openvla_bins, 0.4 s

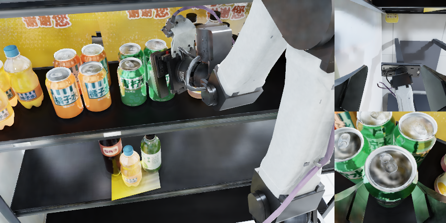R -12 -85 693, -62 -30 72, 77 -43 48, 65. L -359 -79 338, -9 34 94, 98 -12 13, 87. Camera 486, 0 -73 -69

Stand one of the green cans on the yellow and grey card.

128 128 128 128 128 129 69 128 128 128 128 128 128 255
